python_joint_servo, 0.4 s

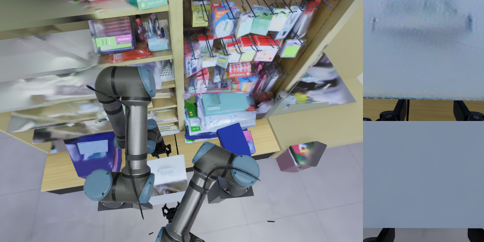R joints 57 -202 -74 -57 55 164, -12 60 269, 94 7 -34, 8 -100 -1, 87. L joints -98 -148 -138 -3 80 169, 234 77 577, -36 -12 -92, -10 99 -9, 60. Camera -154 -39 1804, 47 -2 -88, -9 -100 -2
right.servo_j([0.996, -3.534, -1.286, -0.998, 0.954, 2.870])
right.gripper.move(0.087)
left.servo_j([-1.703, -2.577, -2.410, -0.056, 1.392, 2.950])
left.gripper.move(0.060)

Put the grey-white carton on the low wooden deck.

right.servo_j([0.938, -3.545, -1.301, -0.969, 0.901, 2.840])
left.servo_j([-1.675, -2.564, -2.385, -0.068, 1.404, 2.966])
